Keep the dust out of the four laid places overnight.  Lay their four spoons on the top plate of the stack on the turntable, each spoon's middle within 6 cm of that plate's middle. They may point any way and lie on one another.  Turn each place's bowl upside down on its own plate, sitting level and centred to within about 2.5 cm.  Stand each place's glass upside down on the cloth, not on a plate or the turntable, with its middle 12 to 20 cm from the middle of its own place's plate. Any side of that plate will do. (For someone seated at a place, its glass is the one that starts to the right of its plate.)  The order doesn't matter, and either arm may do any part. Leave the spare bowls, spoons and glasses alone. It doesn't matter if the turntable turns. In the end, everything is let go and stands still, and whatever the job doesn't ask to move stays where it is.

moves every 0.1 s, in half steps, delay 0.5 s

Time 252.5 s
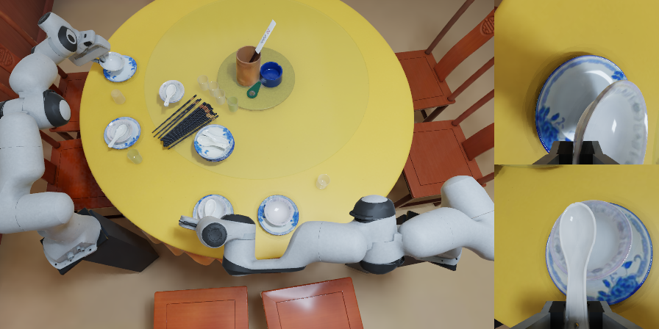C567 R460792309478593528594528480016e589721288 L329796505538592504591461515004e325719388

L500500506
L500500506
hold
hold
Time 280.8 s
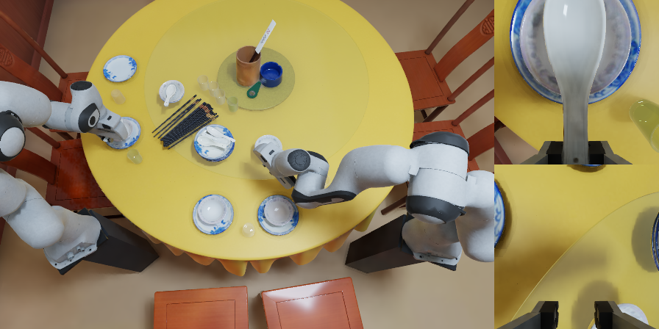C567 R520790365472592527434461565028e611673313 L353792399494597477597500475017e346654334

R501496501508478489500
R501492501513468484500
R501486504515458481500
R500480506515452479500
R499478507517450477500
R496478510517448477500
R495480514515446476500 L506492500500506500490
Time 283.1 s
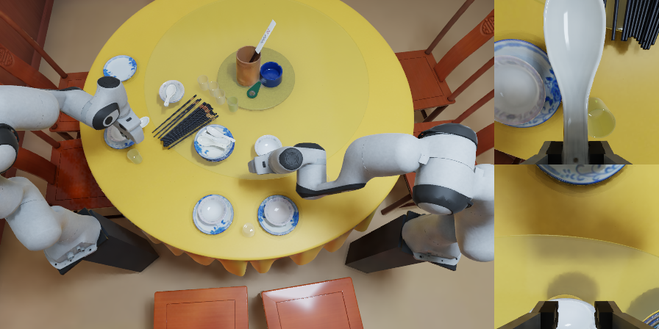C567 R522786370486593534403494475028e615670317 L378782399485598484576501435017e347652328

R486500514505458480500 L574490502499544501490
R486502514503464483500 L561494503499538501490
R486504514504462482500 L569496503499542501490
R485506516503460480500 L576496505500546503490
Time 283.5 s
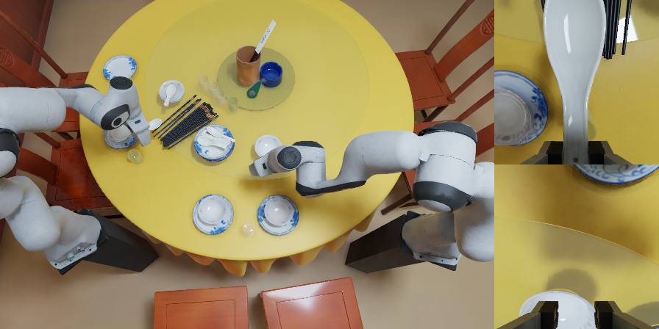C567 R523785371488593535408502461028e615670318 L387779398484598487564500423017e348652327

R483508514503466483500 L562498505500538503490
R482510516504462482500 L572498503499540504490
R482512516504458479500 L578498503497544503490
R480514514503464483500 L564500506497538503490
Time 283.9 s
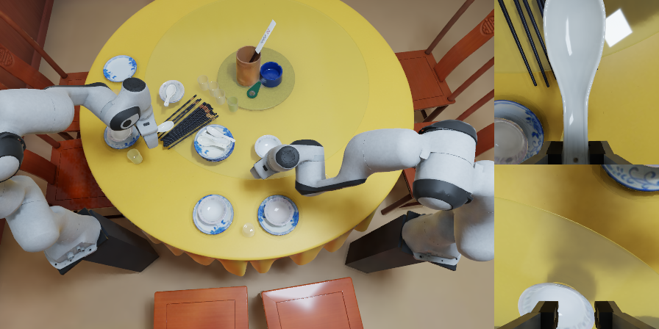C567 R523785372490593536418513445028e615670320 L400776397482598491547500412017e352653327

R480516514501464482500 L572500506499542504490
R482518516501460479500 L576502507499546504490
R480516514501466482500 L565502508499538504490
R480518514501462482500 L572504506499540504490
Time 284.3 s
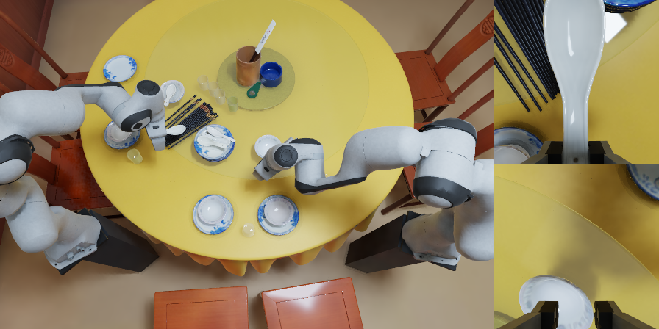C567 R523785374492593537428520434028e616671321 L409775396481598495532501405017e356654327

R480518514501458479500 L579506507499544504490
R479518513500464483500 L565506508499538504490
R479518513500464480500 L571510507499540504490
R480518512500464480500 L569514506499540504490
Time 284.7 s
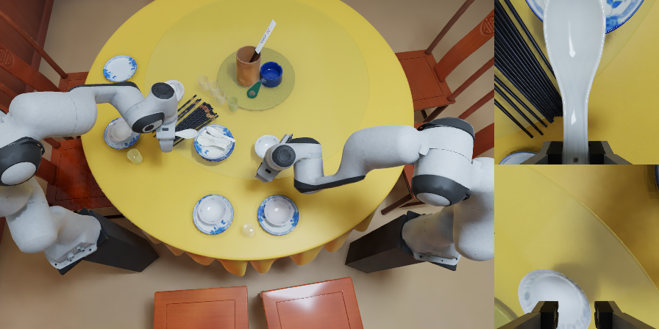C567 R524786375495592538445529422028e615671322 L421775395479598499511501401017e361656328

R480518512500466483500 L565514508499538504490
R479518510498468484500 L558518509499536504490
R480518509498470484500 L550520509499532504490
R480516509498474487500 L540518511500528503490
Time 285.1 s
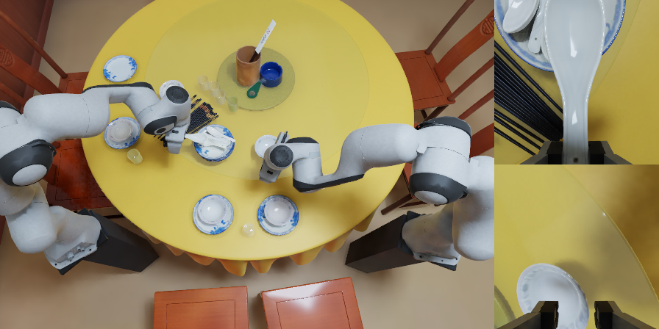C567 R524787376498592539462535415028e615672323 L432775395479598503493501400017e367658330

R480516509497478489500 L533516509500524503490
R480514509497482492500 L527514510500522503490
R482514507497484492500 L521510510501518501490
R482512507498484493500 L519512510500516500490
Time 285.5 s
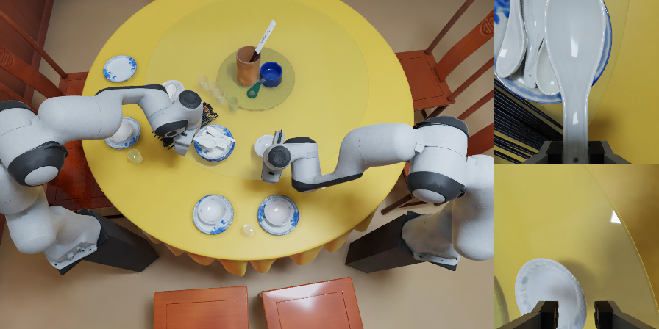C567 R524788376499592539476538411028e614673324 L441777394479598506478501402017e372661331

R480512506498486493500 L517512508500516500490
R480514506497486494500 L517514508500518500490
R480514506497486494500 L517514508500516500490
R482512507496488496500 L514510508501512499490
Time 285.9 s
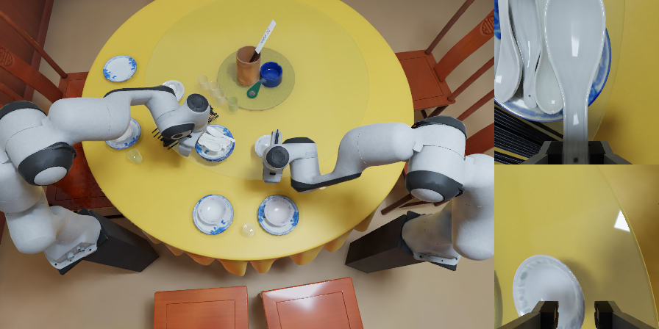C567 R524789377501592540487540409028e614674325 L446780394478597508467500406017e376664333

R482512507497492497500 L510508510501510499490
R483510506497494497500 L509504511501508499490
R482510505497494497500 L507502510501508499490
R482510505496494499500 L507500510501506499490
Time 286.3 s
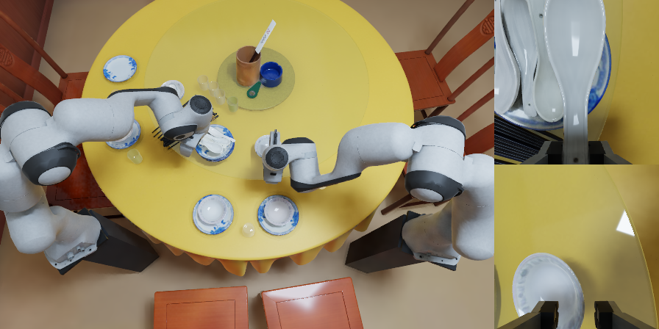C567 R523789377502591540493540409028e613674325 L447781394477597508462499407017e377665333

R483510506 L506502508501506499490
R489508506 L506502508501506499490
R494506503 L503502506
L501502504
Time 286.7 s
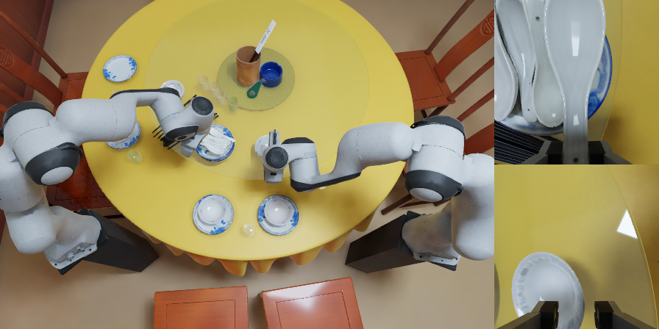C567 R523789377502592540495540409028e613675326 L448782394477597509460499408017e378666334

R499500496
R500498494
R501496496
R503498497
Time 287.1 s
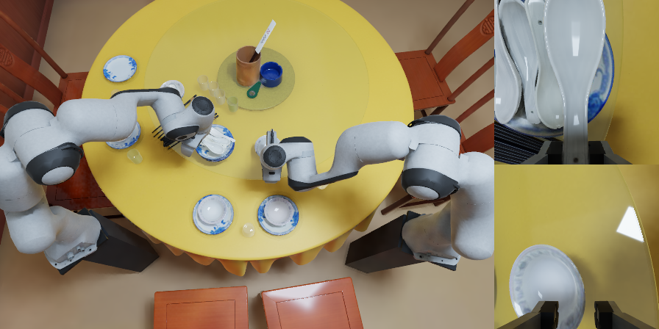C567 R521790378501592539498539408028e612676327 L449782395478597510458499409017e379666334

R504498499
R504498499
R504496499
R504496499
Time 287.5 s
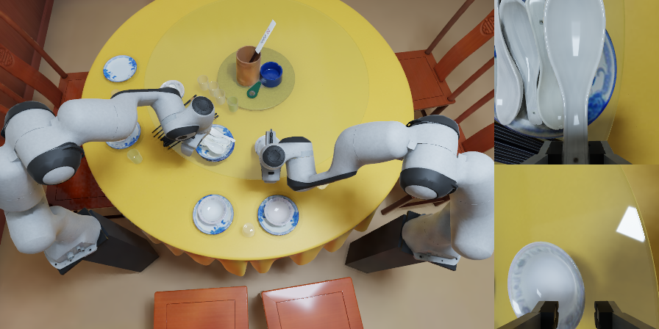C567 R521791378501592539498539408028e612677328 L449782396478597510457500410017e379666334

R504496499
R504496499
R504496499
R504496499
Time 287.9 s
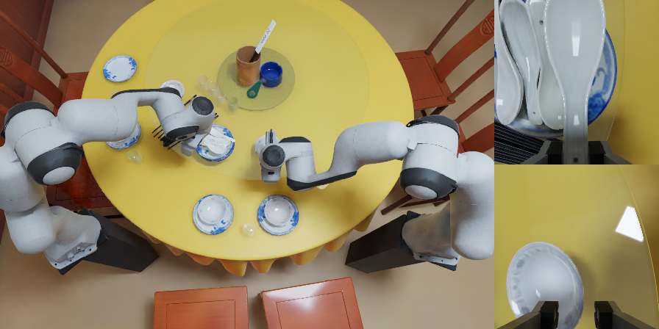C567 R521791378501592539498539408028e612677328 L449782396478597510457500410017e379666334

R504496499
R504498499
R504498499
R504500499
R504500499
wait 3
R497506500 L499508501
R493514502 L499518501
R492528506 L500534503
R489542511 L501548504
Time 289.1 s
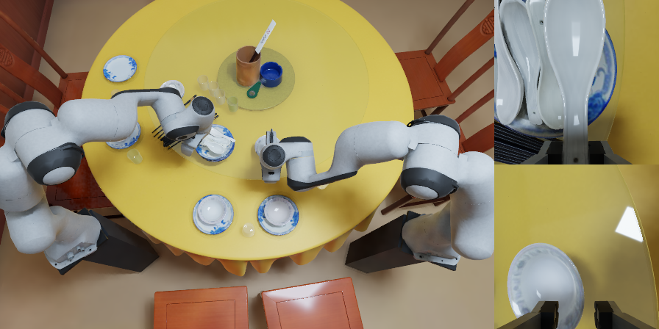C567 R521790378501592539498539408028e612677327 L449782396478597510457500410017e379666334

R489554517 L500546503
R485560521 L500540503
R481556523 L500524503
R476550522503500506500 L501512504
R472538520503500506495 L501504504501498499514
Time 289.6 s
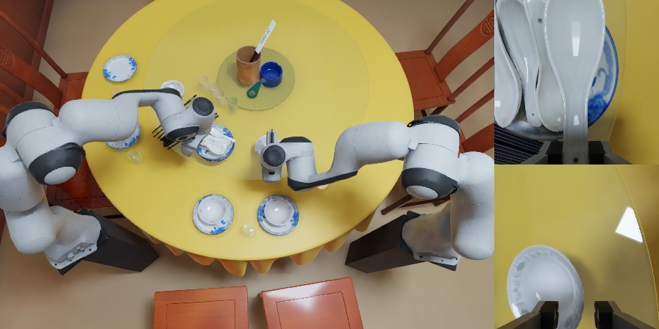C567 R522791378502592539498539408028e612677327 L449784396478597510457500410017e380667334

R471530516503500506495 L503502503501498499511
R470522513503500506500 L503502503501498499510
R470520513503500506500 L503502503
R472518512503500506500 L503490503
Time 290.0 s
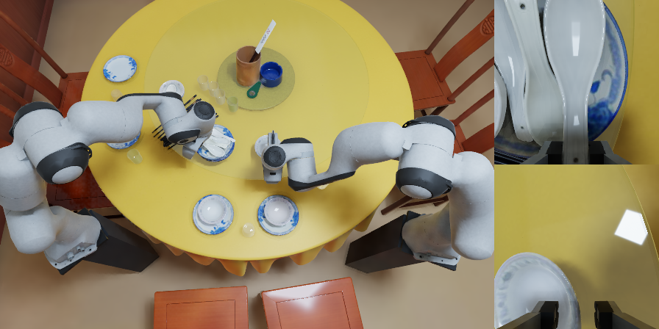C567 R524797379503593538498538407028e610679328 L449790395478597510457499410017e382669335

R475518512503500506500 L501478501
R475518512503500506479 L503448500499498496500
R476518510503500506479 L501422496498496493500
R479518510503500506490 L500400483493490482507
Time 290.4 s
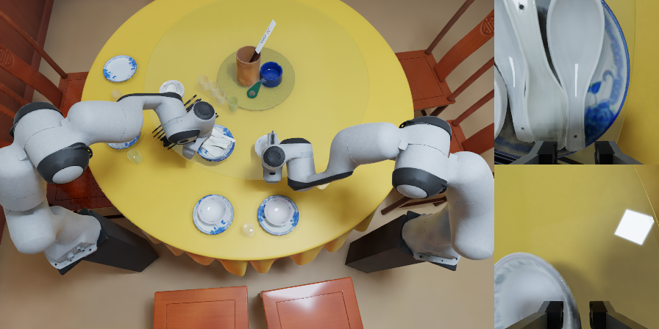C567 R523799380503593538498538407020e609681329 L449790396478597510457499410027e382669335

R486520506503500503492 L497388472488486475507
R492520503501500501492 L490410468487488479500
R496520501501500501492 L485416455484488473505
R500520500 L485420444480488469505
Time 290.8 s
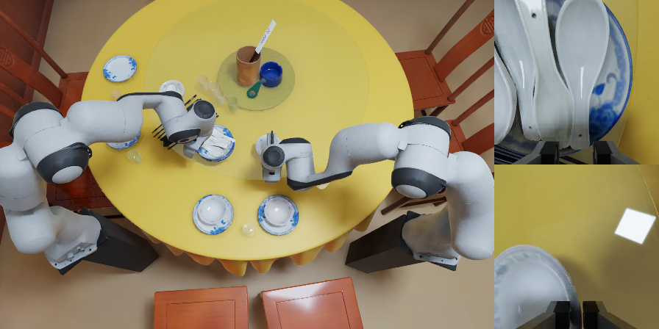C567 R522799381503593538498538408009e609681329 L451788397480597511457501410025e381668335

R500520500 L487436448483490472500
R503516500 L486428445483490469507
R503514500 L489422442483488466507
R504512501 L489432445483490469500
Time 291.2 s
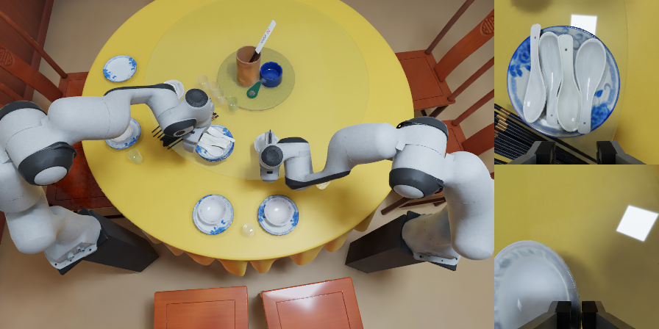C567 R520799382501592539497539408008e608682330 L453775397489599509463504407031e376664333

R504500501 L489426442483490469506
R504488501 L489422439480488469506
R504482501 L491428444481490471500
R506456500 L491416435477486469506
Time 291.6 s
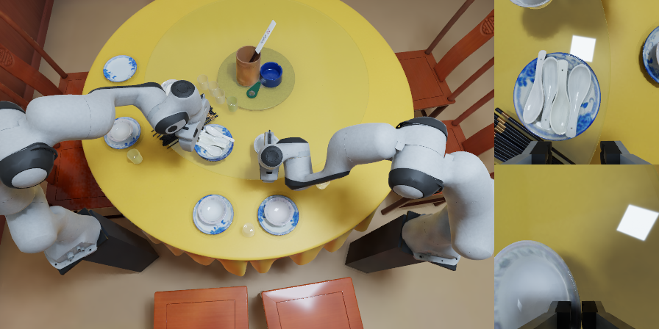C567 R520799382501592539498539408008e608683330 L454765392502600502471502404037e368659329

R506432500 L492406428474484466506
R507426498 L492402422471484466510
R513428496497500497493 L490402421471486469507
R515442493496500496495 L488414427474490475500
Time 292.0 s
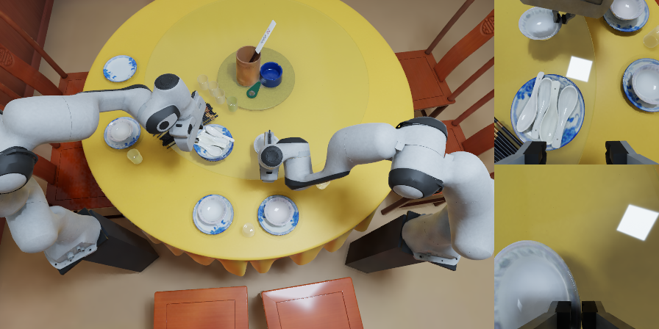C567 R519799382501592539498539408008e608682330 L456754385519598493480497402045e360654324

R518458490496500496495 L488418427471492478500
R520470491496500496495 L492420425470492479500
R521478490496500496495 L493424427470492479500
R521480490494500494495 L495420425469490481505
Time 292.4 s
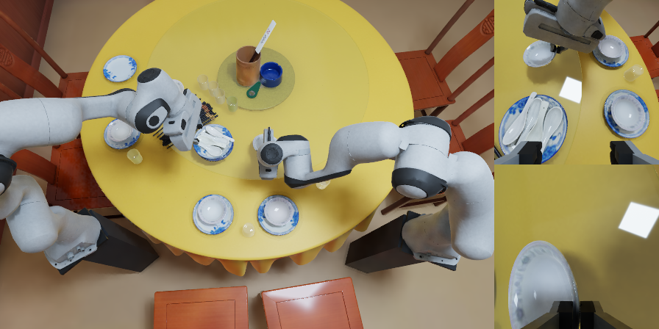C567 R518793383499591541496541409005e609681329 L459741377536592484489488401054e352651319

R521480490494500494495 L495418422467490482505
R521480490496500496495 L495418422467490482500
R518480490 L495416422467490482500
R515484493 L495416422464490482500
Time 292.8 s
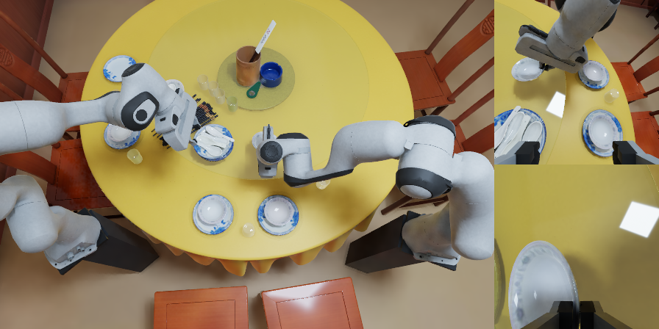C567 R517789383499591541496541409005e611679328 L460728370548585476493476403055e345649314

R511490494 L495416422463492484500
R506496497 L495414422464492485500
L496414424463492486500
R499506501 L496412424463494486500
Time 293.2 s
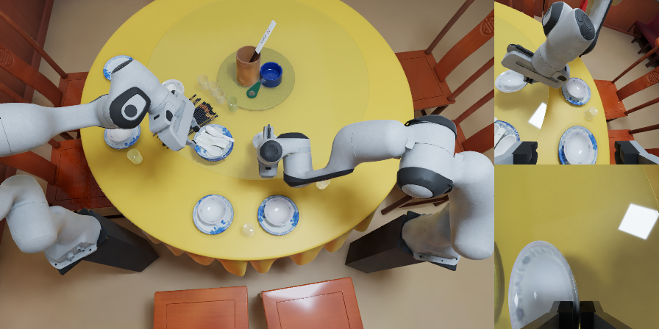C567 R518788382500592540497540408005e611678328 L461717362557576468496463407059e339649310

R497506503 L493436441472496489500
R496504501 L495434442472498489500
R494504503 L498430439470496488500
R494504503 L500420431466496486500
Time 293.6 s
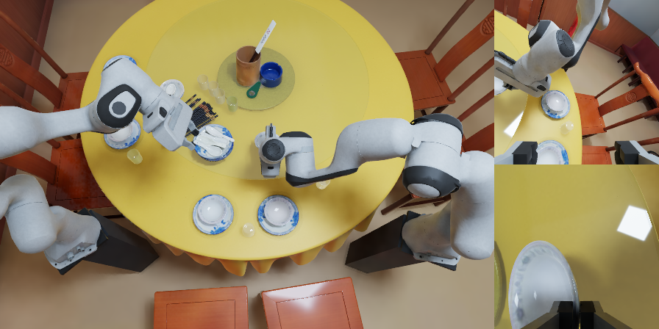C567 R520786382501592539497539408005e613676328 L463706354564566461498451413059e335648307

R494504503 L498434442474498489500
R494504503 L498436445474500489500
R494504503 L499440449476500490500
R494504503 L501442450476500490500
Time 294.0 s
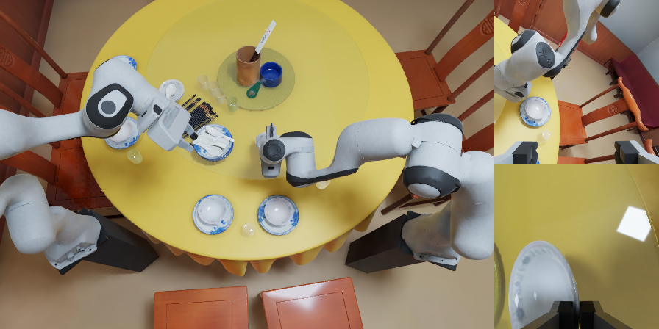C567 R521786381501592539497539408005e613676328 L465695346569556455499438422059e330649305

R494504503 L501446453479502490500
R494502503 L499452458481502490500
R494502503 L499460463484502493500
R494500503 L498466467487502493500
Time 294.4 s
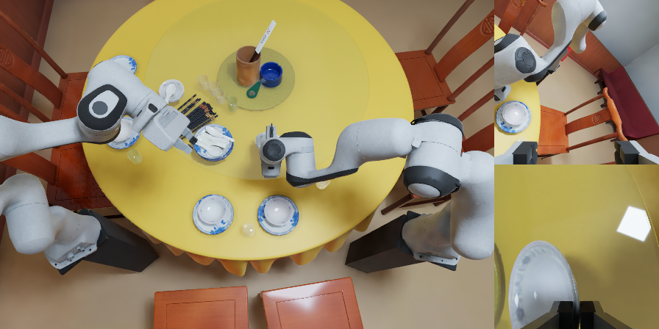C567 R521786381501592539497539408005e613676328 L466686339573547451499429430059e327649303

R494500503 L498468470489502495500
R496500501 L498470470490502493500
L498470470490502493500
L498470470490502493500
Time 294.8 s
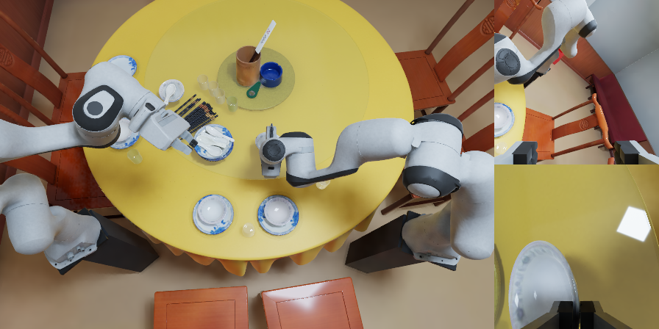C567 R521787381501592539497539408005e613676328 L467681336576540448497423436059e325649303

L498474473491502494500
L498478476493502496500
L497482480496502496500
L495484482496502496500
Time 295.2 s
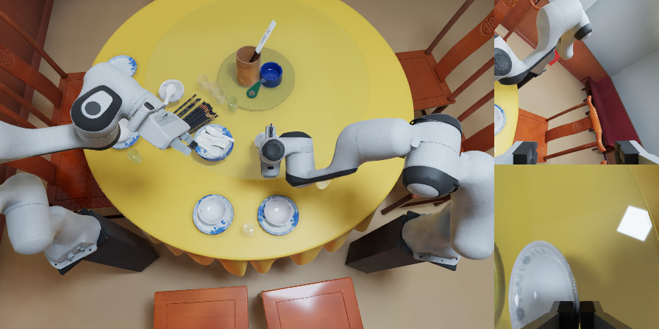C567 R520787382501592539497539408005e613676328 L468677333577537447496420440059e325649303

L495486482496502496500
L495486482496502496500
L496488485
L494492489
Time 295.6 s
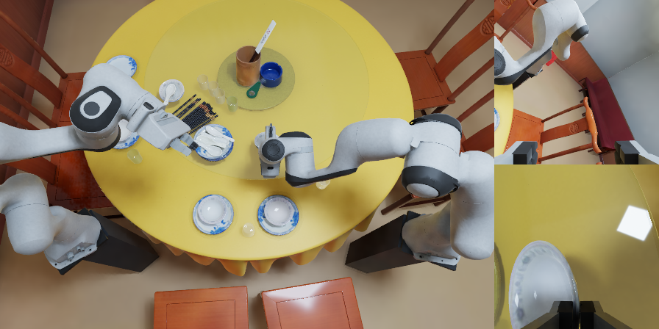C567 R520787382501592539497539408005e613676328 L468676332577535446496419442059e325649303

L494498494
L494502497
L496506499
L497506500
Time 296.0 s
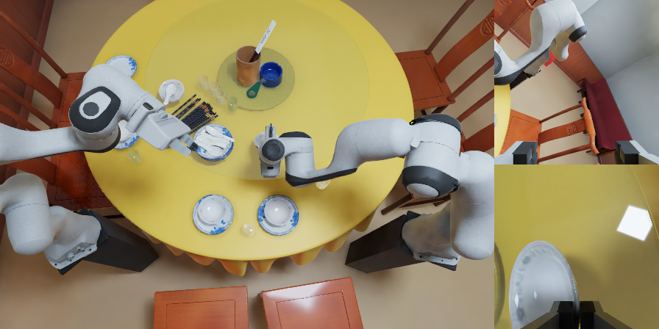C567 R520787382501592539497539408005e613676328 L468675331577533446495418443059e324649303

L496506501
L496502501
hold
hold
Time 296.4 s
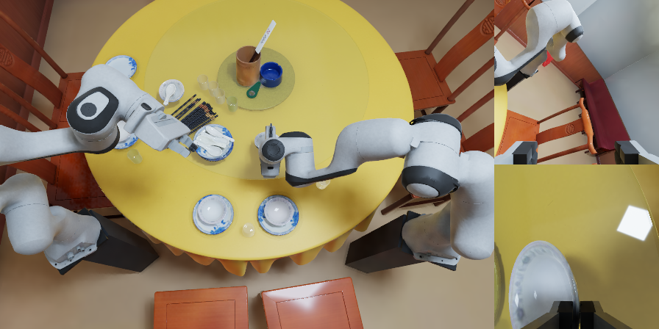C567 R520787382501592539497539408005e613676328 L468673330577532445494418443059e324649302

hold
hold
hold
hold
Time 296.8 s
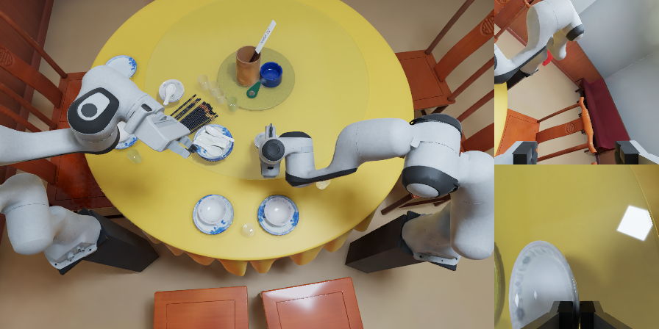C567 R520787382501592539497539408005e613676328 L468674329577532445494418443059e324649302

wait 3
R500488494501504501495
R498476487506508503495
R495452470513518507495
R497428455520526508495
R499428455520524505495
R506422445521526507495
R509422442521528510495
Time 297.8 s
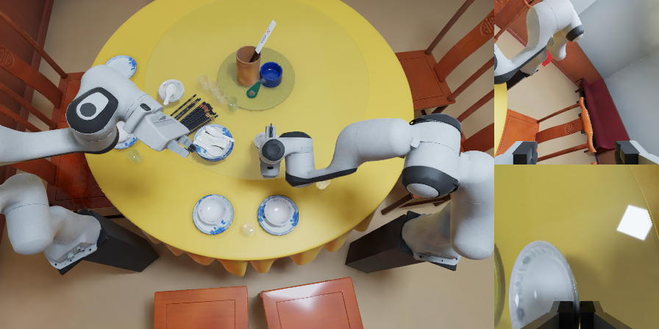C567 R520787381501592539496539408005e613676328 L468674330577532445494418444059e323649302

R515428445521526510495
R516428440523528511495
R516428435523528514495
R516434440523526514495
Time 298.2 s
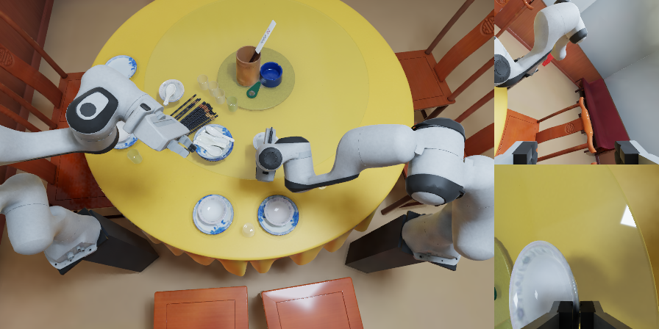C567 R517780376500589546484545412005e613674323 L468674330577532445494418444059e323649302

R515432436523526517495
R515432436523526519495
R515436442521524518495
R515434439522524521495
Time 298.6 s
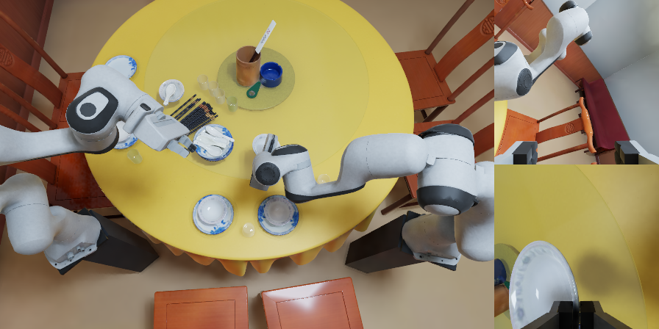C567 R514770367501584554469552420005e615670316 L468674330577532445494418444059e323649302

R513432438523524522495
R513436443522522521495
R510434440522520524495
R508432440522520527495
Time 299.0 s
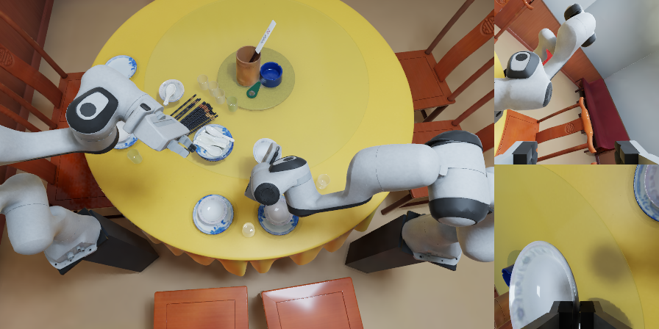C567 R513762358500579562455555430005e617667310 L468674330577532445494418444059e323649302

R506436448520518525495
R503434445520518525495
R501430442520520528495
R499434449519518527495
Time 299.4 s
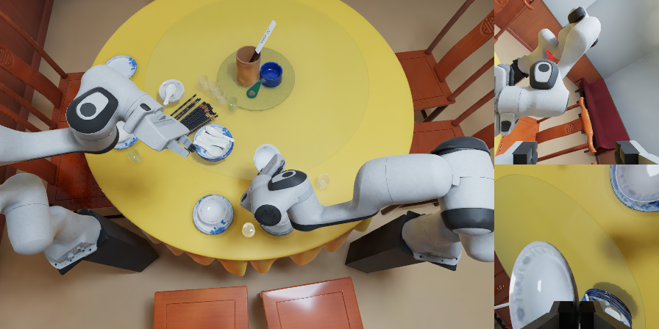C567 R511753347497571570439554442005e620664304 L468674330577532445494418443059e323649302

R495432445519516529495
R494430444519516532495
R495434451519514529495
R494432446517514531495
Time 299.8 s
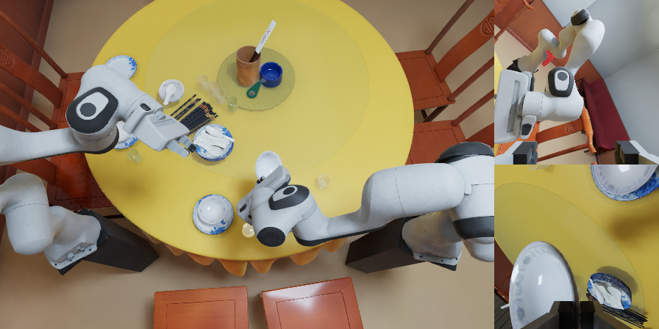C567 R511746338494566575428550451005e623663301 L468674330577532445494418443059e323649302

R491428444517514534495
R492434451515514531495
R491432449515512534495
R488430446515512537495
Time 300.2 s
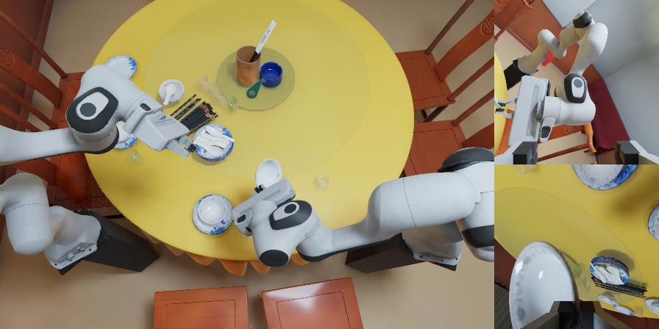C567 R509736327490557581416539462005e624662296 L468674330577532445494418443059e323649302

R491436455513510532495
R489432451512510534495
R487430448512510537495
R488438455510508532495
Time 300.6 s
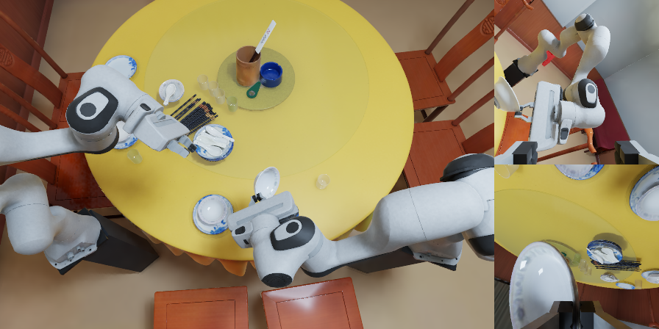C567 R506728318485550585409526469005e625661293 L468674330577532445494418443059e323649302

R485434452510508535495 L499508499
R481432451510506541495 L496516496
R482442461509506534495 L496518496
R480438458509504537495 L503532480
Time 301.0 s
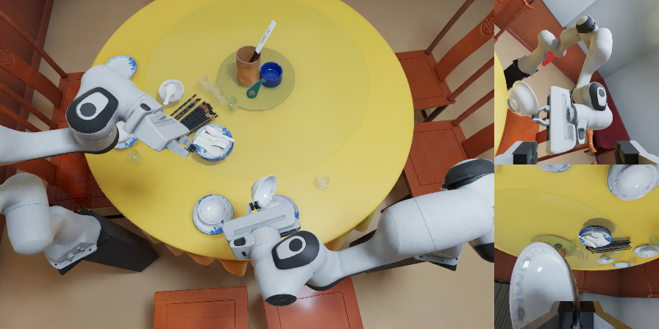C567 R504719310479543588404509473005e626661290 L468674330577532445494418443059e323649302

R477432458508504541495 L512544464
R478444468508504532495 L515540464
R477444472508504532495 L530538454
R476442476506504534495 L544534446
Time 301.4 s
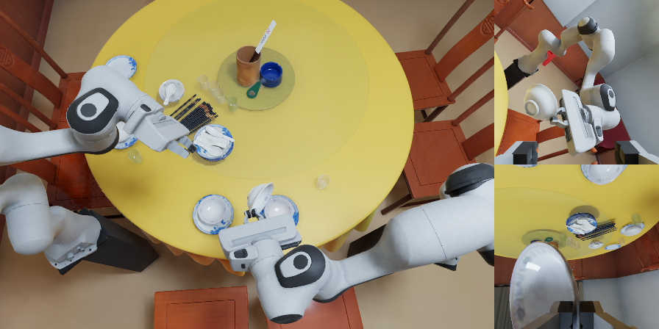C567 R502711303474537589404493474005e627661288 L467674330577532445494418443059e323649302

R474444481506502534495e484510496 L552530444
R476446488506502531495e484510499 L556524445
R479454493506502528495 L553516454
R480462500505502524495 L550506465
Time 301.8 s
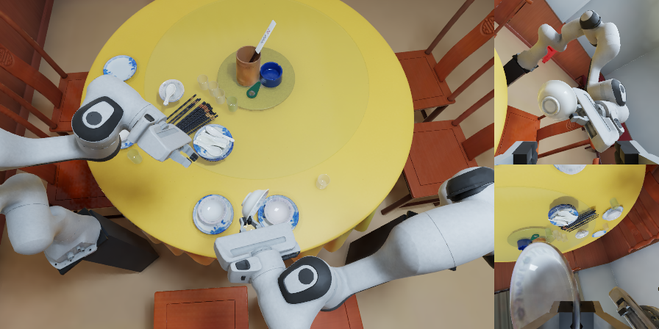C567 R499702296466529589407474473005e627662286 L468680326576533444493418443059e324649301

R482468505505502518495 L548498474
R485474504503502514495 L544494478
R485480504503502511495 L538494484
R486482506503502508495 L534494485
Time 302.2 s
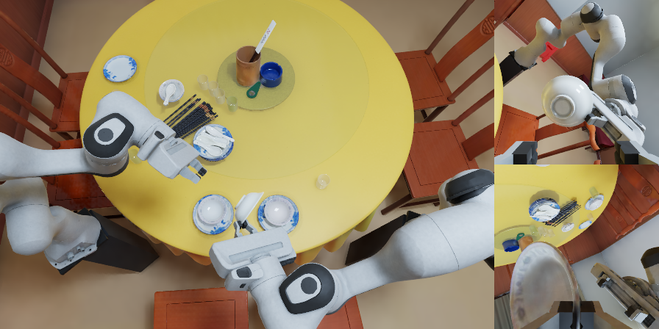C567 R495694292460521589414457471005e627662285 L474685317576533444493418443059e327649302

R486484506503502508495 L532494487
R486484506503502508495 L532492487
R485484507503502508495 L532492487
R485484507503500508495 L531492485
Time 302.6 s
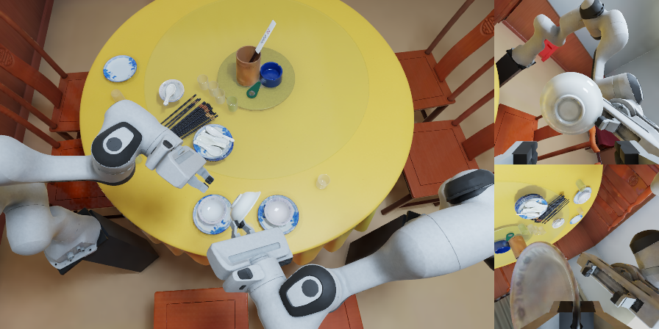C567 R493689291457516589419449470005e627662285 L478687312576533444494418443059e330649303

R487488507 L527492490
R490492507 L523492494
R490494507 L518492495
R490496507 L517492497
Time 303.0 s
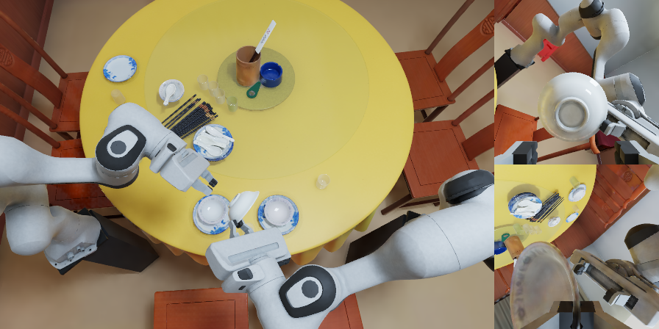C567 R493688291457514589421446470005e626662285 L480687311576533444494418443059e332649303

R490496507 L516492498
R492496506 L514494497
R494498503 L510496498
L504498501
